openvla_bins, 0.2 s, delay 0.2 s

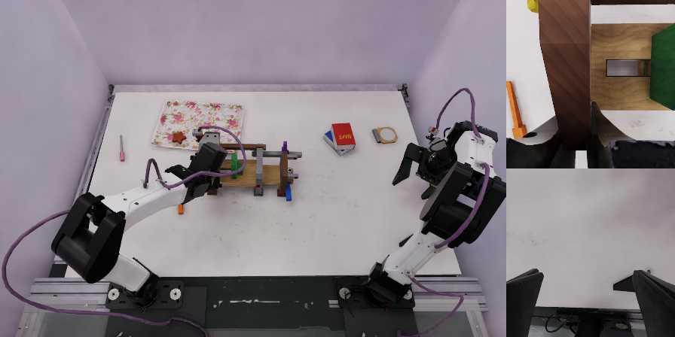R 456 53 974, -19 36 91, 90 45 2, 86. L -128 25 1005, 0 -23 97, 100 3 1, 14. Camera 952, 0 -53 -85

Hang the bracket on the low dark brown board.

133 144 123 113 129 116 255 128 128 128 128 128 128 0
